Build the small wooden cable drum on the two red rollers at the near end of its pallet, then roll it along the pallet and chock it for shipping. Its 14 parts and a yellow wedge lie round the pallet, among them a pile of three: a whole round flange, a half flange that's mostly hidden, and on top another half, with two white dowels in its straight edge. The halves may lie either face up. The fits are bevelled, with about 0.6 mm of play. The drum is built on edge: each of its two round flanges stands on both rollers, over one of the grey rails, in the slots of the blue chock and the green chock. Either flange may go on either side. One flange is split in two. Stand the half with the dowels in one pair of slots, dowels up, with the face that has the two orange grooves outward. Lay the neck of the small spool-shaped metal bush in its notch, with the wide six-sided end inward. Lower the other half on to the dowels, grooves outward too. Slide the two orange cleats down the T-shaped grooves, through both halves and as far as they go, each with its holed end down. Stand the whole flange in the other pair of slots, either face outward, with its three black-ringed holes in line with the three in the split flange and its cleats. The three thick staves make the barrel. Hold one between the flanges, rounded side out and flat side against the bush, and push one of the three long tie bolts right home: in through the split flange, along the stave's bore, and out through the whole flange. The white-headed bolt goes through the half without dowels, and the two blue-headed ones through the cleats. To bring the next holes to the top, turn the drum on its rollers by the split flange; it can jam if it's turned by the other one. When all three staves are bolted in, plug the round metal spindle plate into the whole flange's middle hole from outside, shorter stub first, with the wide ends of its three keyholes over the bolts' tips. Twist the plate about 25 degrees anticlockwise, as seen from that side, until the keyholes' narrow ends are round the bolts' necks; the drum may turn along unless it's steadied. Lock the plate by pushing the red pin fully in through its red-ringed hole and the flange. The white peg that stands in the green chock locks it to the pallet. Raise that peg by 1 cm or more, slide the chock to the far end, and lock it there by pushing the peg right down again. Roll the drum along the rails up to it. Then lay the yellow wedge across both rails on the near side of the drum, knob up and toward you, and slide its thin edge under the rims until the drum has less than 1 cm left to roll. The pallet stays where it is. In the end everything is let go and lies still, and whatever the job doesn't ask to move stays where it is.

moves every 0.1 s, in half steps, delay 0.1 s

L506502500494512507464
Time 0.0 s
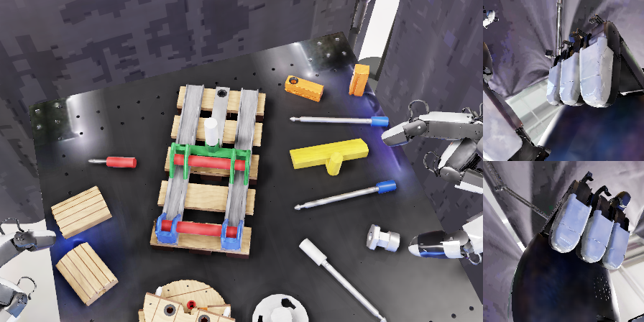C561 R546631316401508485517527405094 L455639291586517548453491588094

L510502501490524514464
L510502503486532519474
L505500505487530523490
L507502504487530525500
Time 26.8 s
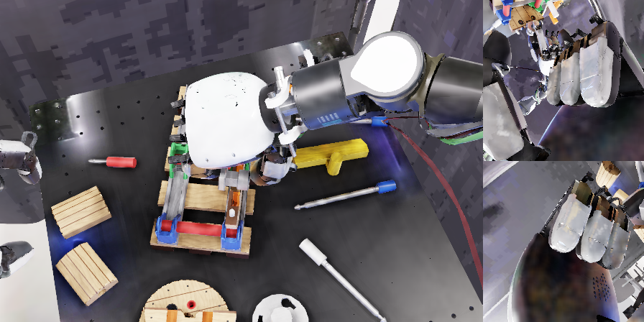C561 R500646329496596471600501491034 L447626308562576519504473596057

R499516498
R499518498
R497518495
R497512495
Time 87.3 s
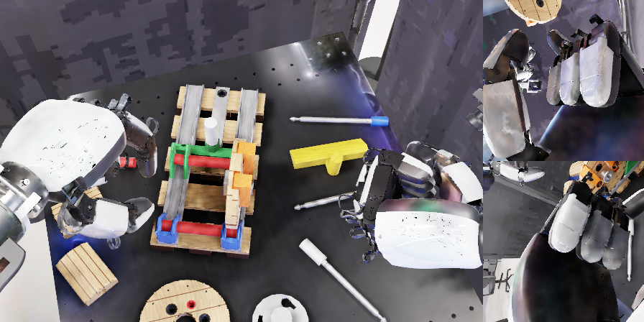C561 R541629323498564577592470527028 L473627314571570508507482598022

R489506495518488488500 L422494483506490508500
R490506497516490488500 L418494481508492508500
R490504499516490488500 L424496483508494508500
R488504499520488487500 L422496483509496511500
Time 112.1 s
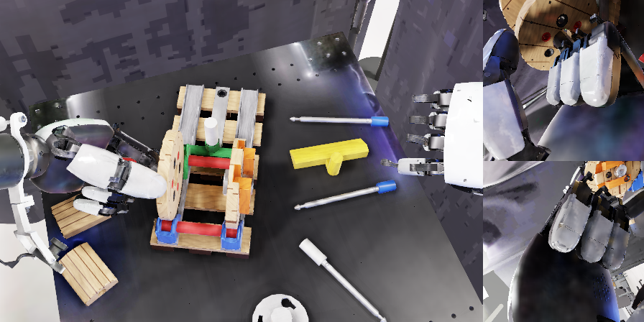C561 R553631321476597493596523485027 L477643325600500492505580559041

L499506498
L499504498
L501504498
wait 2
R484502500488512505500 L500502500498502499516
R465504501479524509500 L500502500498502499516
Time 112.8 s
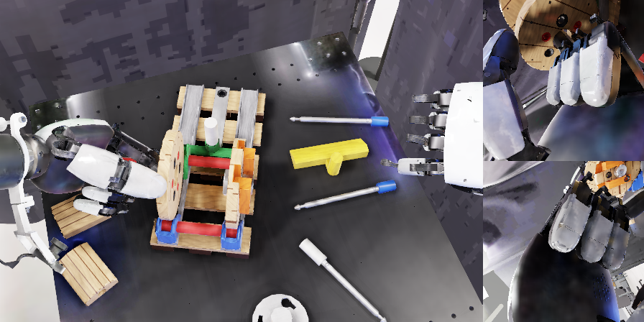C561 R553631322475596491595523481027 L477643325600500492505580559041

R456502502475528510500 L483500502500500500514
R452502499473526509500 L466496501500500500509
R457502505475528508500 L453494506501498498507
R461504508478528506500 L450494507501498498506
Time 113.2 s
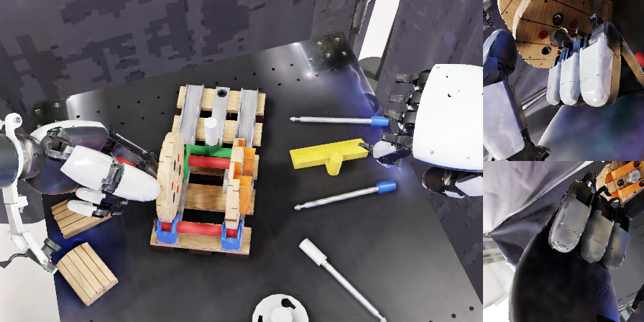C561 R546631323466592480587523457027 L473644324600500490506581559046

R459504505477526508500 L467496505501498498505
R458502503475526510500 L491496504501498498505
R458502503473528509500 L504494501501500498505
R457502505475528508500 L502494501
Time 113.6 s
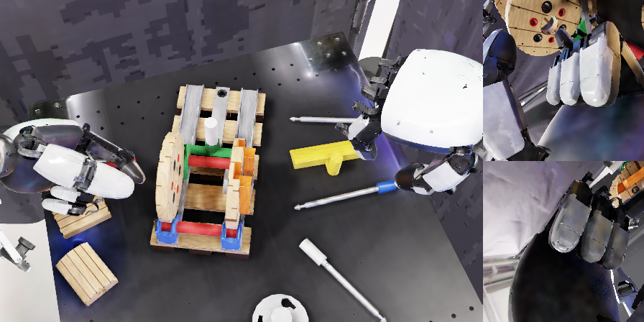C561 R539632324455585472575519437027 L469644325600500491505581559046

R461504508477528508500 L498494501
R461504506475528508500 L498494501
R460504503475528510500 L498494501
R460502503475528510500 L499496502
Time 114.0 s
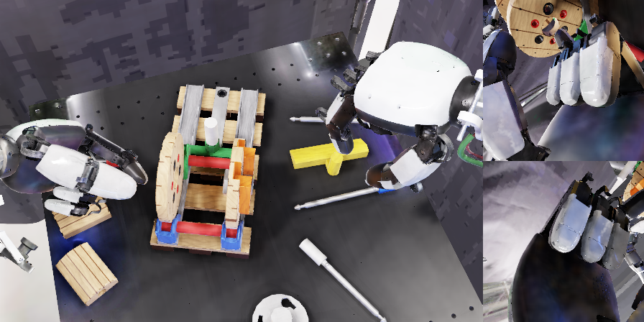C561 R532632325444576467560510421027 L469644325600500491505580559046

R461504508479528507500
R462504508479528507500
R461504506479528507500
R461504506479530507500
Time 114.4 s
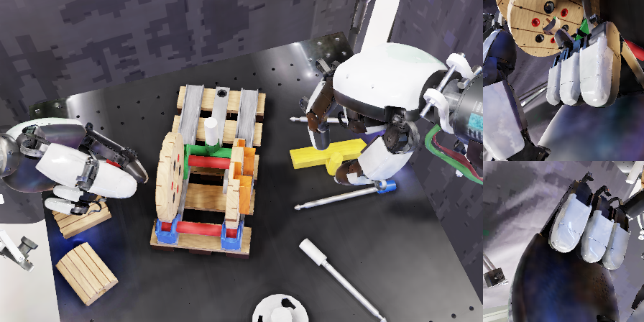C561 R525632327433567469542500409027 L469644325600500491505580559047

R460504503479530507500
R458504503479530509500
R458504503479532509500
R460506503481532507500
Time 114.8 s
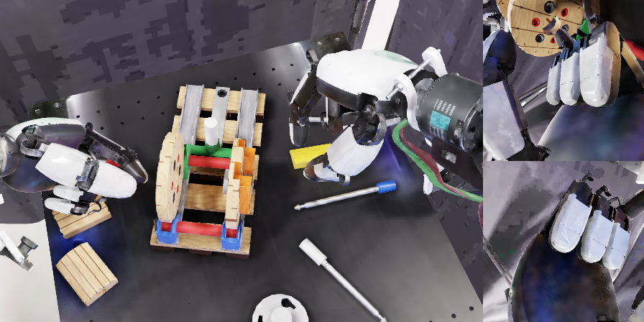C561 R518632328422558476521488403027 L469644325600500491505580559047

R458506503483532508500
R456504502483532508500
R458506501486530506500
R463506500488524505500
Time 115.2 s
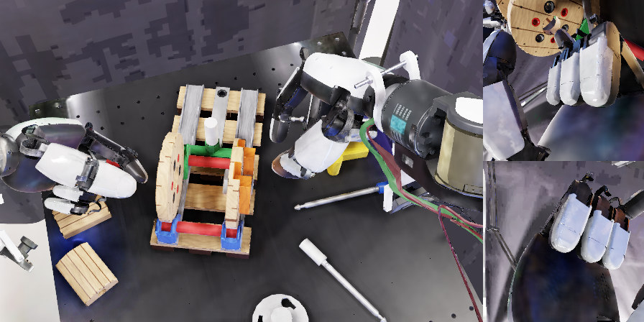C561 R511633330414550489499477403027 L469644325600500491505580559047

R473506499493514502500
R482510497496508501500
R488514497
R488516497498502499500
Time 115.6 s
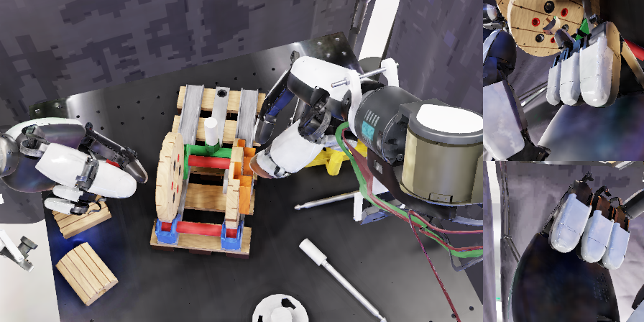C561 R507634329413548494492473404027 L469644325600500491505580559047

R490516497
R490516497500502500500
R490516497500504500500
R495514496
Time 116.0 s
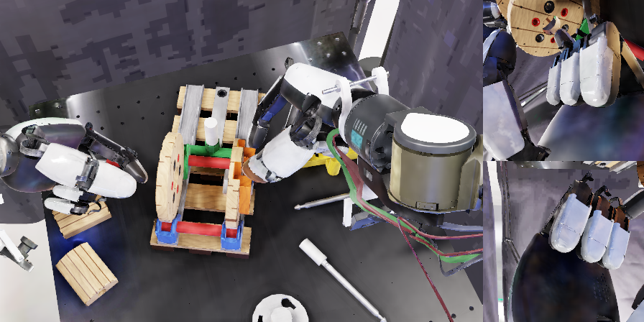C561 R505636329412547496490473404027 L469644325600500491505580559047

R497508497
hold
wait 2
R498508499492498500500
R498512501485498500500
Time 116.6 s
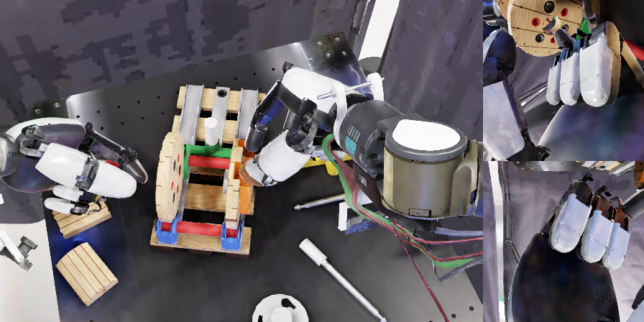C561 R505638329413548495490472405027 L469644325600500491505580559047

R498512499489500503500
R497512495
R498510491
R501514490
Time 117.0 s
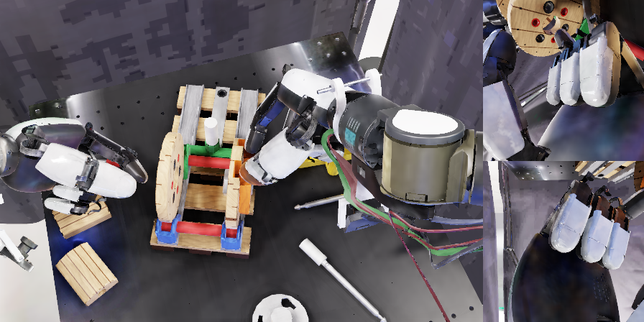C561 R504639330412547494489468406027 L469644325600500491505580559047

R501516488
R503516488
R503514488
R503514488497498497500
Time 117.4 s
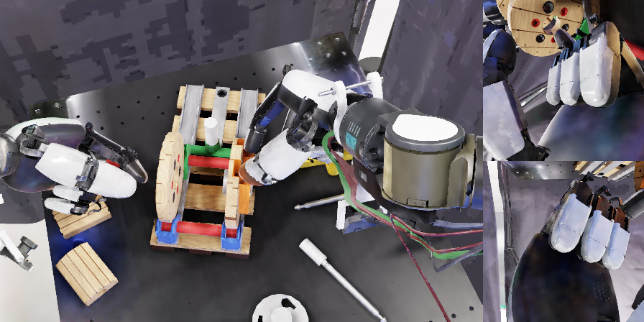C561 R504639330411545494490469406027 L469644325600500491505580559047

R503514488497498497500
R503514488497498497500
R501514488495498496500
R501514490
R501512490
R501512490
R501512490
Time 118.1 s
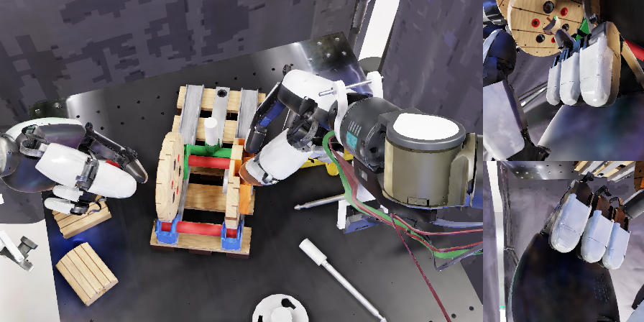C561 R504639330411546494490469406027 L469644325600500491505580559047

R501512490
R501512490
R501512490
R501512490
R501512490
R501512490
R514490495 L493494494512502510500
R526466503497500497500 L484486489526506518500
R522472502505488497505 L475480485532506521500
R513484506515476500505 L467478485531504523500
R507490506521470500500 L468480481531504523500
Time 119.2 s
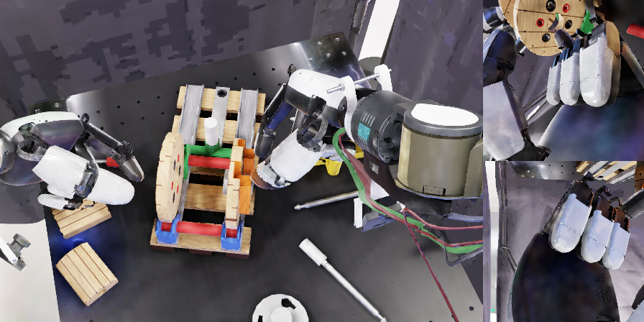C561 R507637328414550486499471404027 L467641323598515487500568573047

R507494504521470498500 L472478482531504523500
R507492506521470498500 L474478480530504521500
R509492507521468498500 L474478482530504521500
R511492505521468498500 L472480482530504521500
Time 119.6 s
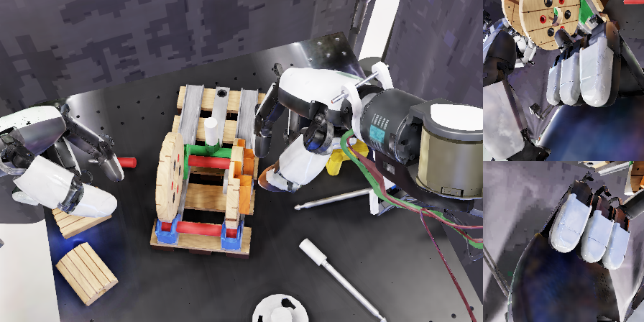C561 R508638327421555473520483404027 L463638320594532487495551586047

R511492505522470496500 L474478482530504521500
R511492505522470496500 L476478481530502519500
R510492503522470496500 L476480481530502521500
R510492501522470496500 L477480479528502518500
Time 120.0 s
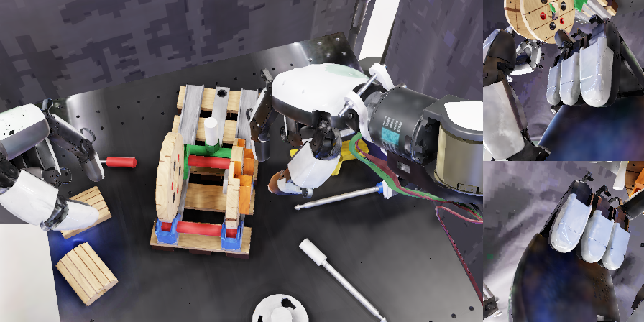C561 R510638326430562465541494409027 L459635317587548491493530595047

R510492501522470496500 L475480479528504520500
R510492501522468496500 L476480481527502516500
R512494501522468496500 L478480482525502515500
R513494499520468495500 L482482483522500512500
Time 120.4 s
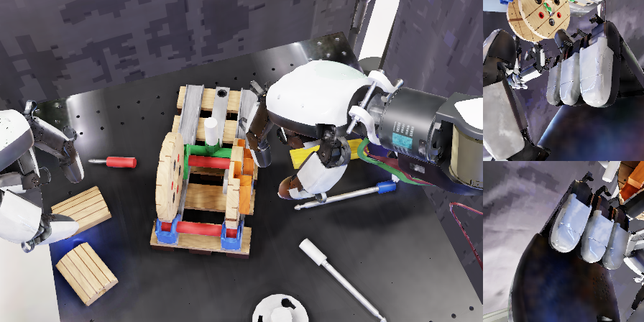C561 R511639324441570460560504420027 L454632314578562499495509599047

R515496500522468496500 L484482483520502512500
R511496499520470495500 L488482482518502509500
R513496499522470496500 L490482483520504510500
R511498497522468496500 L488482482522504510500
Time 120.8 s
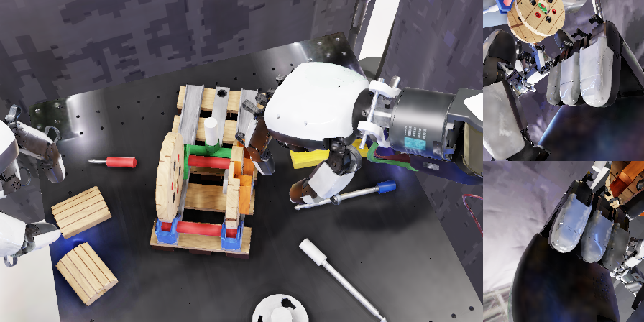C561 R514639323455579459577511437027 L451629311570571507498492600047

R510498494517470498500 L488482482522504510500
R510498494517470498500 L486482482524502511500
R511500497518470497500 L484480481525504513500
R510502494518468495500 L492486483513502504500
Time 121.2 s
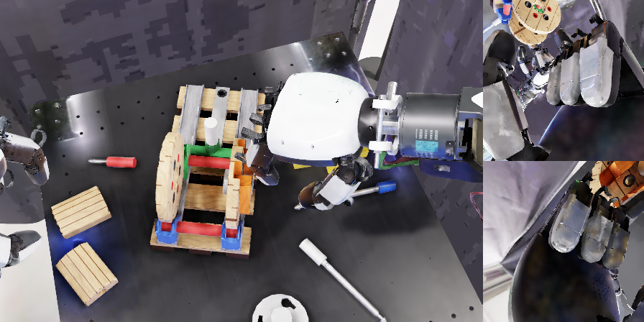C561 R515640321466585460589515457027 L448626309562577517505474597047

R508504494520466495500 L498492491
R507506496520464495500
R508506494518466497500
R508508494518466497500
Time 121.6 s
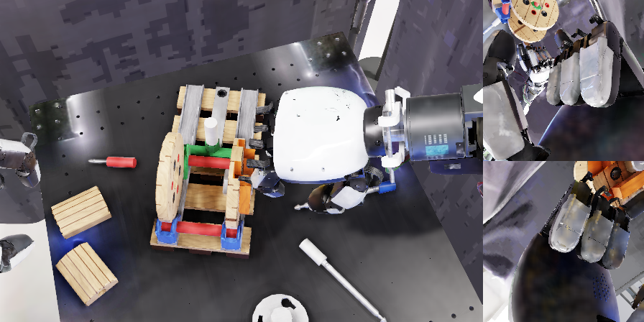C561 R517642319478591465597516481027 L447625308562576519504473596047

R508510494516466496500
R508512494516464494500
R507514496516464494500
R505516495514464495500
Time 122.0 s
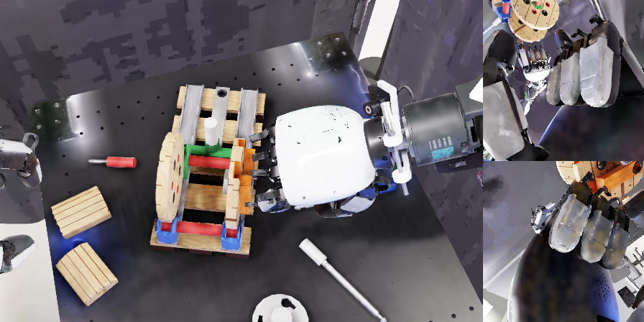C561 R519645317489595471599513507027 L448625308562576519505473596047

R505518495514464495500
R505520495512464495500
R506522493512464495500
R505526495512462495500
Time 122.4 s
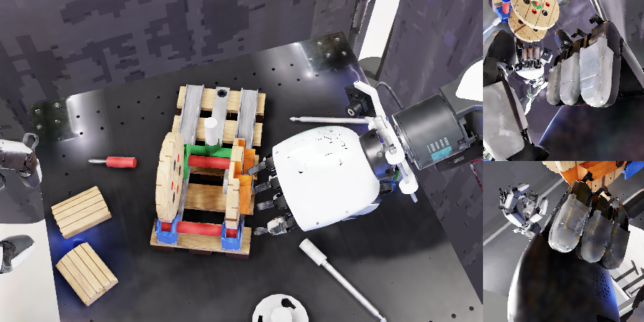C561 R520650316498598478595509531027 L448625308562576519505473596047

R505528495509462496500
R503530497505464495500
R502528499505468495500
R500522500505476495500
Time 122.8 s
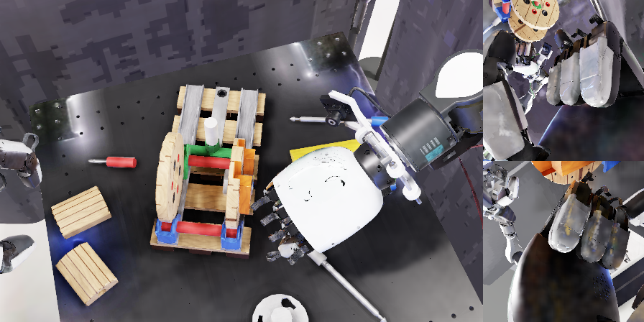C561 R522656315506598484584504554027 L448625308562576519505473596047

R500516500503482497500
R499512502503484497500
R499512502501486496500
R499512502502488499500
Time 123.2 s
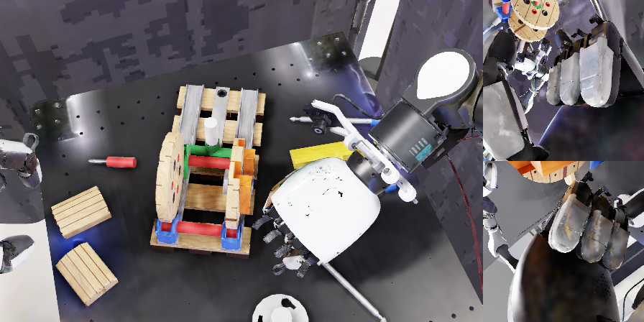C561 R522659314510598485578502563027 L448625308562576518505473596047

R499512504502488499500
R501512504501488496500
R501504504502492499500
R499500504
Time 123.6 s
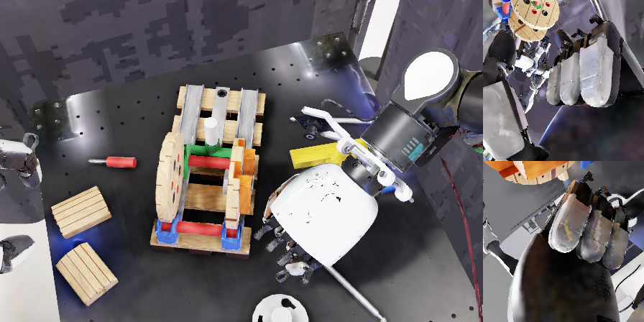C561 R522662314511598487573501568027 L448625308562576518505473596047

R501496504
R500496506
R500496506
R501494504
R499496504
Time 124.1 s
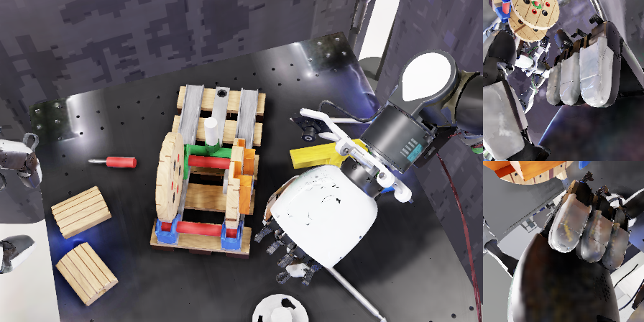C561 R522662314511599487573500569027 L448625308562576518505473596047

R499498504
hold
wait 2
R499512502
R501522502500502500500
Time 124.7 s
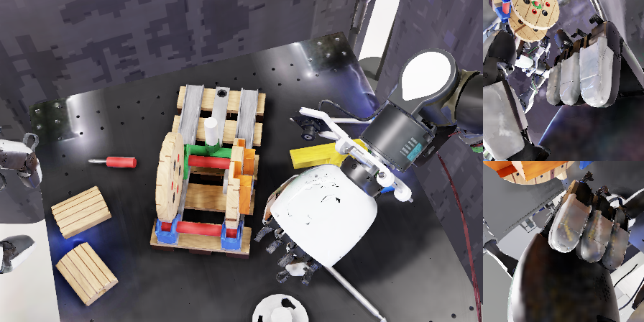C561 R522662315511599488573500569027 L448625308562576518505473596047

R500526500
R501522498
R497518497
R497518497
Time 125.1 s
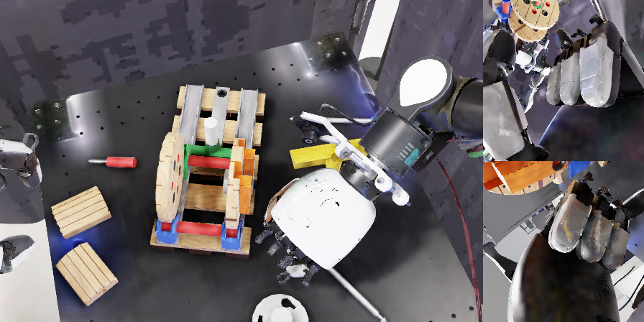C561 R522666315511599488573500568027 L448625308562576518505473596047

R499514498
R499512498500502500493
R498514499500502500493
R498512499
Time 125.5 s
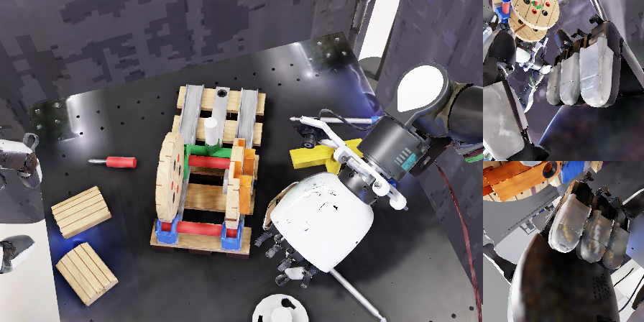C561 R522668315511599488574500568026 L448625308562576518505473596047

R497508497498500499477
R497508495500498500478
R497506495500498500487
R499504496500500500492
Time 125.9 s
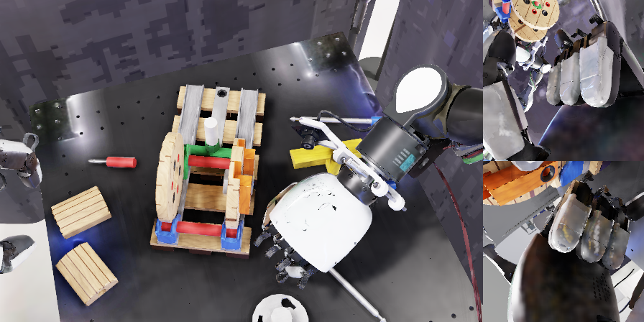C561 R522669315511599488574500568011 L448625308562576518505473596047

R499504496500500500492
R501504498500500500492
R501504498
hold
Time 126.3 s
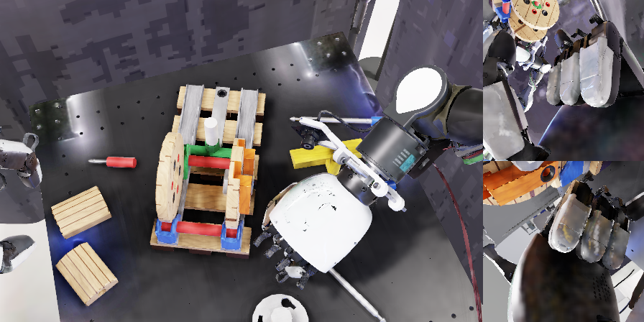C561 R522669315510599488574501567011 L448625308562576518505473596047

hold
hold
R508494500500516500492 L500526515487492503517
R513488504501532502493 L498550529474482505517
R519482507501542504493 L502564538468478510514
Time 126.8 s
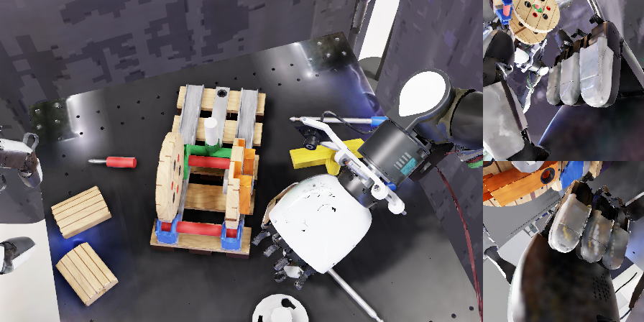C561 R522669315509599487580501561011 L447629309561578516499481598055

R521478508499544504493 L508564539470478512509
R522474512499544502493 L508564539473476515506
R519472516499544502493 L508564539476476518505
R517474513499544502493 L510562538480474519505
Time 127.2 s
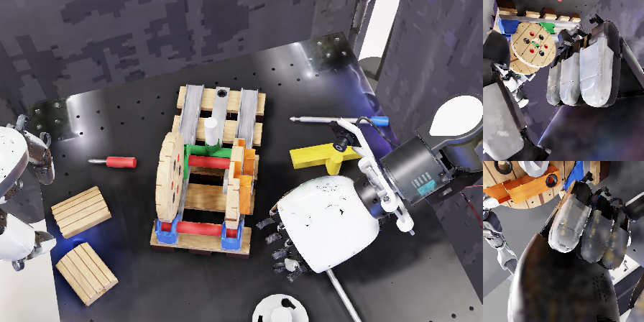C561 R525666315505599485593501537011 L447641316552585509482500598059

R517474513499544502493 L510562538483474522505
R518474511498544501493 L508564538488476530505
R518474511498544501493 L511564536489472526505
R515474513496544501493 L513564535494472528500
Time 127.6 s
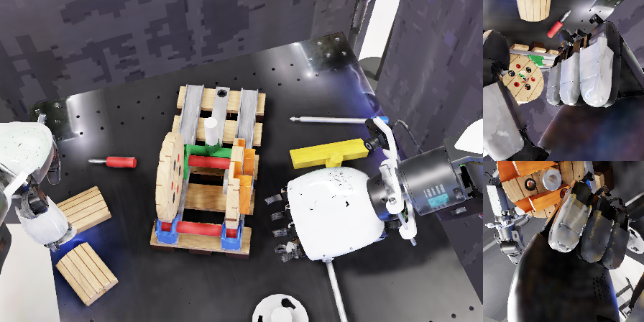C561 R528663316500599484600501509011 L446652323536593510462504592059

R513474512496544501493 L516564533499472527500
R513474512496542501493 L515542521499486518500
R514474510496542501493 L516520511498498508500
R514474510494542500493 L507504504
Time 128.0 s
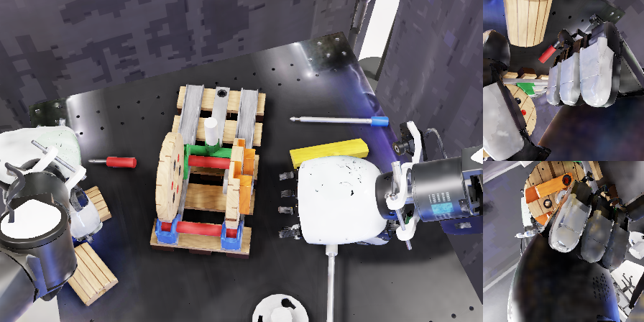C561 R530661317497598481598499482011 L449661326524596513451500587060

R514474510494544500493
R513474512494542498493
R512476508492544500493
R512474510492542500493
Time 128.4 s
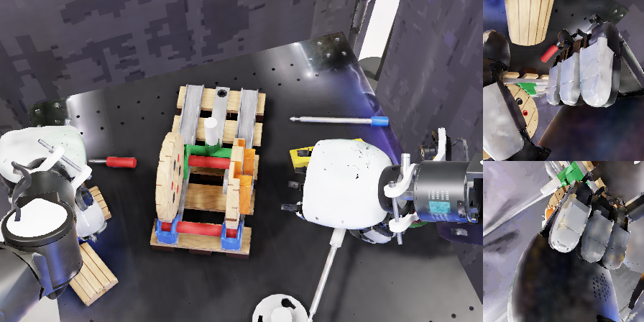C561 R533658318494597477589495455011 L448661327523596513451500587060

R511474511494542500493
R510476509492542500493
R509478507492538498493
R507478504490540499493
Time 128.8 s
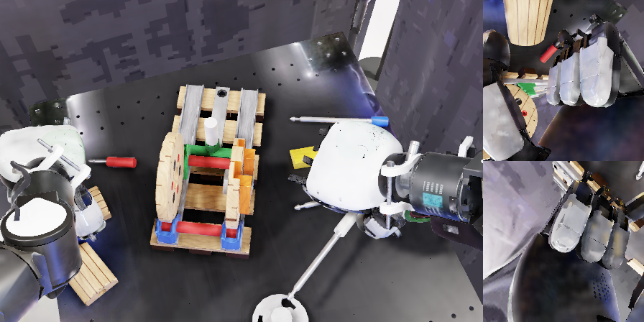C561 R536654320490596475574491433011 L448660327523596513451500587060

R507478506488540499493
R508478508488540499493
R508478508488540499493
R508478508487540496493
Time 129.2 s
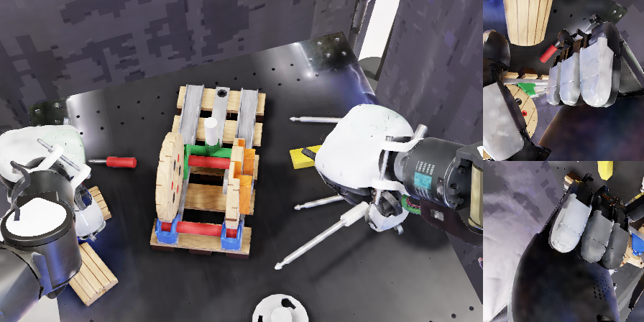C561 R539651321485595471554483417011 L448660327523596513451500587060

R508478508487540496493
R506480508484538498493
R504480507485538496493
R504480507483538495493
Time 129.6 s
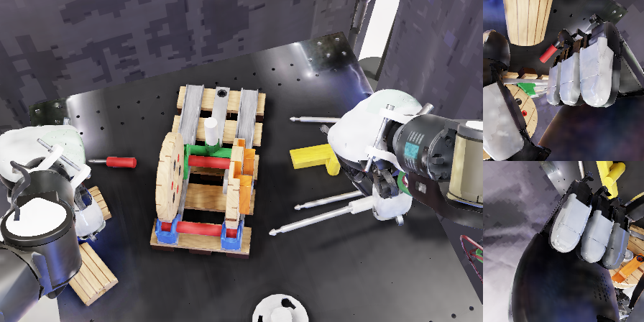C561 R542649322482593467529473408011 L448660327523596513451500587060

R502480507483534495493
R499486504488522499493
R499486504490522497493
R501486504487528496493
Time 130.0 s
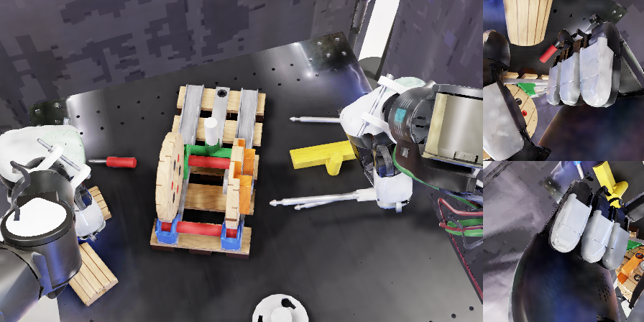C561 R543646322480590462511464407011 L448660327523596513451500587060

R498486506488522497493
R498486506488524497493
R499484504485530494493
R496488505488522497493
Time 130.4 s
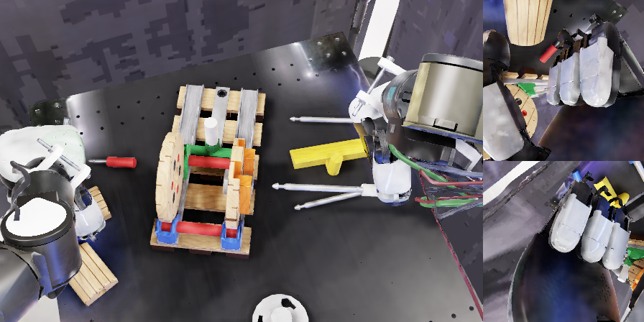C561 R545645323478588458492456411011 L448660327523596513451500587060

R493492504496508501493
R493494502
R494494500
R496494501
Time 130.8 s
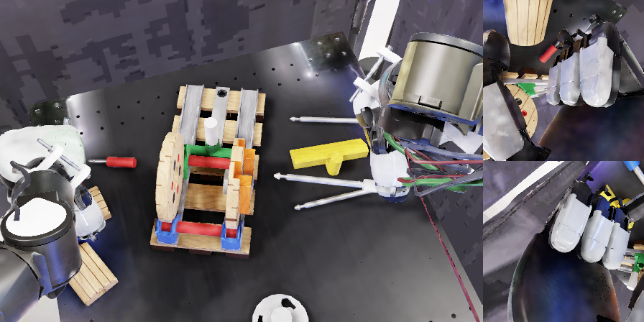C561 R545644323478588457489454412011 L448660327523596513451500587060

R496494501
R498496501
hold
hold
